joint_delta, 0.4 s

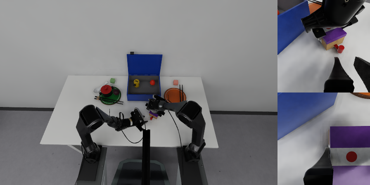R joints 47 110 -60 -30 45 101, 284 -102 29, 28 -19 -94, -53 -85 1, 65. L joints -51 102 -25 10 -38 -2, 202 -16 57, 39 -72 -57, -88 -47 -1, 35. Camera -194 15 988, 55 1 -83, 1 -100 -1

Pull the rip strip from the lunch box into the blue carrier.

R500500500500500500485 L498507491503494491501
